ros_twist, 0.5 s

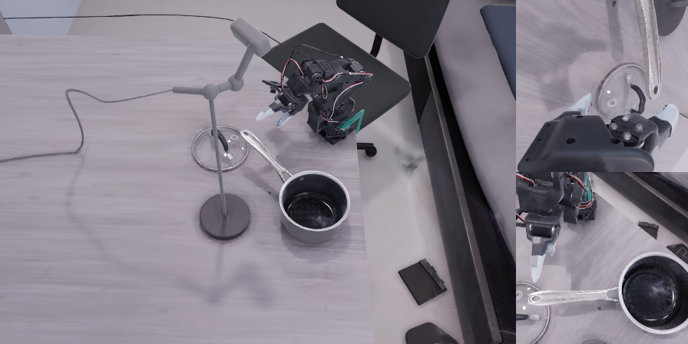R 149 -36 102, 51 -12 -85, 85 -10 52, 77. Camera 653 504 930, -37 -45 -81, -77 64 0

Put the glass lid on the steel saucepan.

twist: {linear: {x: 0.094, y: -0.094, z: 0.025}, angular: {x: -0.12, y: 0.09, z: -0.11}}
gripper: {position: 0.050}
